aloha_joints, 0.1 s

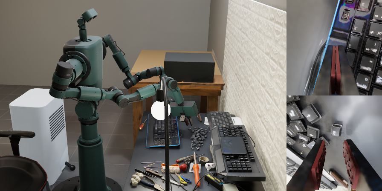R joints 160 -128 87 27 -12 -76 -30, 601 -36 40, 36 23 -91, -87 44 -23, 18. L joints -119 -89 144 -96 -21 81 15, 511 101 41, 32 -40 -86, -93 -31 -20, 0. Camera 514 -1776 839, -10 93 -34, 99 10 0
[-2.071, -1.560, 2.509, -1.679, -0.364, 1.416, 0.258, 0.00, 2.784, -2.240, 1.523, 0.475, -0.202, -1.321, -0.524, 0.21]

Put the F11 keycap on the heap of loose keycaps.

[-2.071, -1.561, 2.511, -1.675, -0.364, 1.421, 0.254, 0.00, 2.729, -2.196, 1.569, 0.706, -0.063, -1.560, -0.831, 0.19]
